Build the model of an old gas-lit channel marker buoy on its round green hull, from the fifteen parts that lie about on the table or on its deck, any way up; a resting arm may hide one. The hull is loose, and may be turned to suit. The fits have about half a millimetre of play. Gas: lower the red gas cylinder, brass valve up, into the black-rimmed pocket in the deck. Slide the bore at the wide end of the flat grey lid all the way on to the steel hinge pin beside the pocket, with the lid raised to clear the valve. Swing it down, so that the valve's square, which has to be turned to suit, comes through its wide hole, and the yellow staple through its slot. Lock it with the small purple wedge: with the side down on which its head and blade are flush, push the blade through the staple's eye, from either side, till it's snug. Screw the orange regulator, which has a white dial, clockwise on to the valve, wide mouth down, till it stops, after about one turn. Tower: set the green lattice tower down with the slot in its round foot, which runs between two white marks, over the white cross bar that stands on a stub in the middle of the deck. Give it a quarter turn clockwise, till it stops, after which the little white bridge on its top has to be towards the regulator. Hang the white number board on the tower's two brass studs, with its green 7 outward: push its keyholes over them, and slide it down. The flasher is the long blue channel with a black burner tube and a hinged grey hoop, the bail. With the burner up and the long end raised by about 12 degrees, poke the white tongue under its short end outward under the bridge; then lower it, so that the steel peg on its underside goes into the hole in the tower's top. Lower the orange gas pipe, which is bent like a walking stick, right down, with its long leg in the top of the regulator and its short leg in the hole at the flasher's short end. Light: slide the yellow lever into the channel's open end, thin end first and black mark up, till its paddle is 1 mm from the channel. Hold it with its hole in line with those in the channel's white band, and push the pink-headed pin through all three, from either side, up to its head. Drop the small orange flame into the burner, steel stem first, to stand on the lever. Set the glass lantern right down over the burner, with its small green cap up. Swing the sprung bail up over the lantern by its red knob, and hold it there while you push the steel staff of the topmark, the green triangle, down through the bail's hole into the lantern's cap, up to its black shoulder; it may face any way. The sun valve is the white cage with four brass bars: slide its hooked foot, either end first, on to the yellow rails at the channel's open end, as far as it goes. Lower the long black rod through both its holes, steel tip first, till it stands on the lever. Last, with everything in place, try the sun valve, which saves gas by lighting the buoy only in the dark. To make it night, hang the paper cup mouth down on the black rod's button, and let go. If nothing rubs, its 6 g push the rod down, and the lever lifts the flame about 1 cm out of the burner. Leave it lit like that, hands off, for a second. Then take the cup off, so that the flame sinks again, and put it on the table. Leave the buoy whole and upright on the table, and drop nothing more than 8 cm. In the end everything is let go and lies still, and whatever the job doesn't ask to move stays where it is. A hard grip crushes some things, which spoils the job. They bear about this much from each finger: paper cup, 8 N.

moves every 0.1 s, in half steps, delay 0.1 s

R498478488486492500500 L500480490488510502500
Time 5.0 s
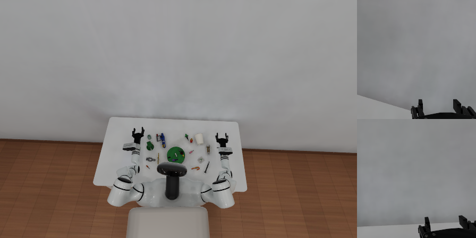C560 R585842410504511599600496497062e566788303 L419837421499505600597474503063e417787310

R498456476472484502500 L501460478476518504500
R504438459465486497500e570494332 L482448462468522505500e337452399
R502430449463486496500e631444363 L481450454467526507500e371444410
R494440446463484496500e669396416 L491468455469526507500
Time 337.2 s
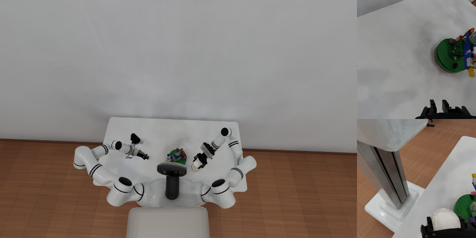C560 R530825341450579464443501582053e588761322 L442837361545589509566474430018e378730321

R502544498
R502544498496502501500
R504560499
R504566497
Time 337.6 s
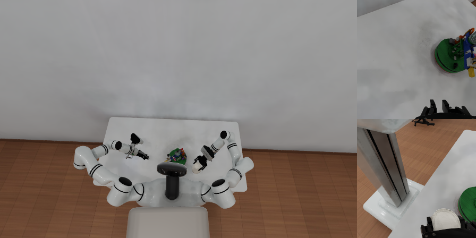C560 R532836341450578463443502582053e586765321 L442837361545589509566474430018e378730321

R500544498
R500536498
R500536500
R498532500
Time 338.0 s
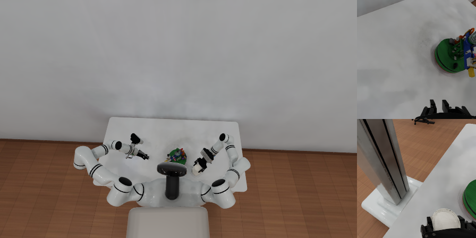C560 R532847340450578463443502582053e582768321 L442837361545589509566474430018e378730321

R496524501
R498520500
R498516502
R498514502
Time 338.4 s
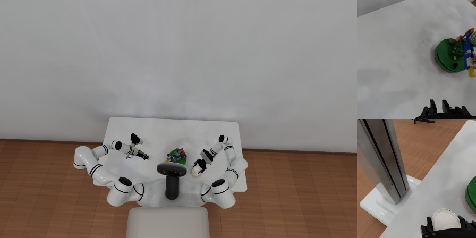C560 R532852340449578463443503582053e580770322 L442837361545589509566474430018e378730321

R498508502
R498508500
R498510502
R500514502
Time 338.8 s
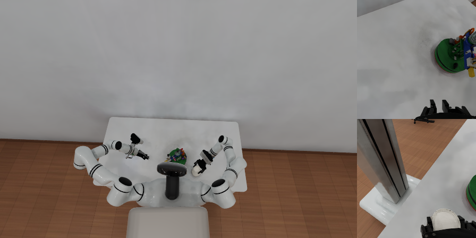C560 R532854340449578463444503582053e579770322 L442837361545589509566474430018e378730321

R498508502
hold
hold
hold
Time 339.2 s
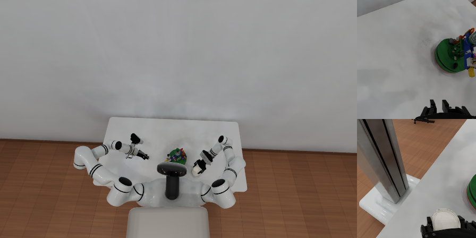C560 R532855340449578463443503582054e578770323 L442837361545589509566474430018e378730321

R500500500500500498506
R500500500500500498506
hold
hold
hold
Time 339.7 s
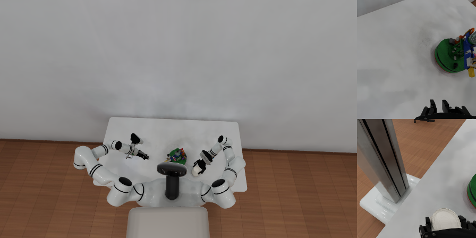C560 R532855340450578463443503582059e578770323 L442837361545589509566474430018e378730321

hold
R511482508 L500500500500500500540
R521466517 L500500500500500500540
R530452524 L500500500500500500532
R532444523 L500500500500500500513
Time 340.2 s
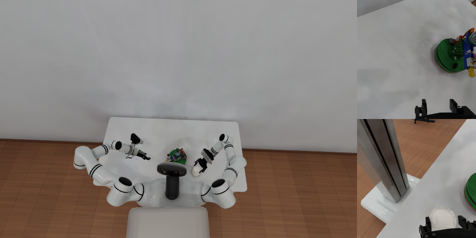C560 R535851342450578462443503582059e579768324 L442837361545589509566474430054e378730321

R527440518 L500500500500500500505
R518444513
R514452510
R509472507
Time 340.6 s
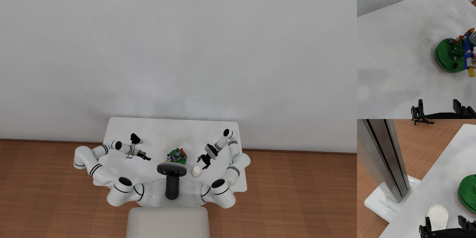C560 R539840345450578462444503583059e582763326 L442837361545589509566474430062e378730321

R507478505
R507474503
R507474505
R507480505
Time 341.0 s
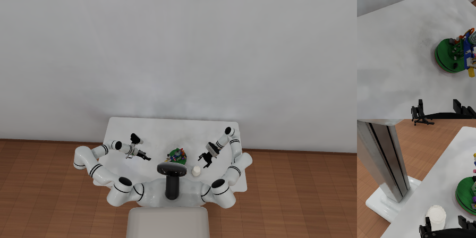C560 R540835346450578463444503582059e584760326 L442837361545589509566474430062e378730321

R505482503
R503482504
R503484504
R505484503
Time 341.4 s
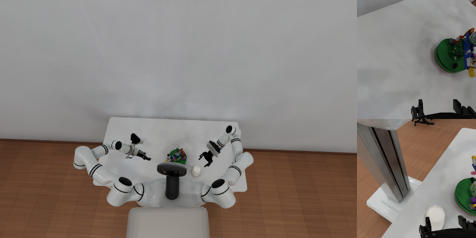C560 R541832347450578463443503582059e585759326 L442837361545589509566474430062e378730321

R504486501
R502492502
hold
hold
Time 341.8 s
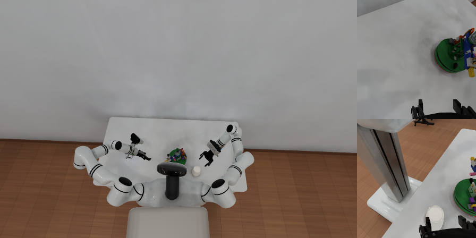C560 R542830347450578463443503582059e585758327 L442837361545589509566474430062e378730321

hold
hold
hold
hold
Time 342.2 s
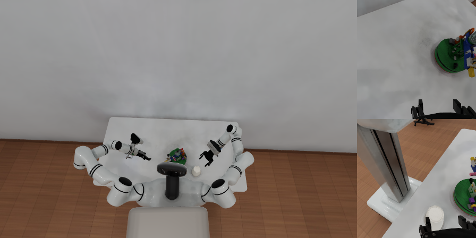C560 R542830347450578463443503582059e585758327 L442837361545589509566474430062e378730321

hold
hold
hold
hold
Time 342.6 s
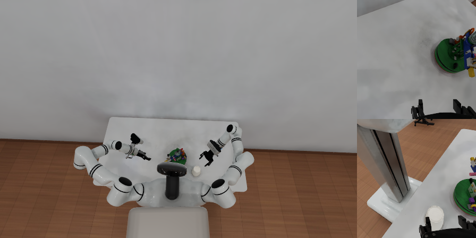C560 R542830347450578463443503582059e585758327 L442837361545589509566474430062e378730321

hold
hold
hold
hold
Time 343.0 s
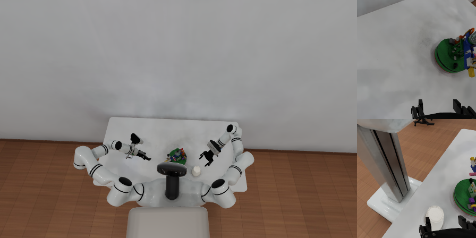C560 R542830347450578463443503582059e585758327 L442837361545589509566474430062e378730321

done
